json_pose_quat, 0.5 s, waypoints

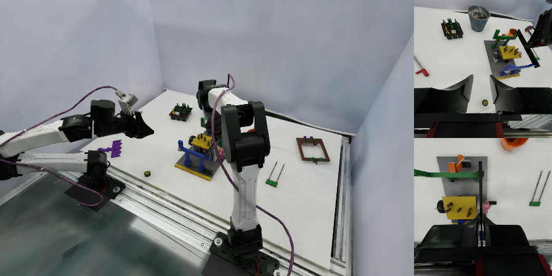R 332 -59 139, 50 -1 -87, -1 -100 1, 6. L 207 203 173, 92 -25 -30, -20 -96 20, 44. Camera -290 -340 692, 68 37 -63, 47 -88 -1
{"right": {"position": [0.332, -0.059, 0.139], "rotation": [0.005, 0.966, -0.005, 0.257], "gripper": 0.006}, "left": {"position": [0.207, 0.203, 0.173], "rotation": [0.141, 0.806, -0.021, 0.575], "gripper": 0.044}}

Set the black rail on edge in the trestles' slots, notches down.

{"right": {"position": [0.333, -0.058, 0.133], "rotation": [0.002, 0.965, -0.004, 0.261], "gripper": 0.000}, "left": {"rotation": [0.142, 0.805, -0.020, 0.576]}}
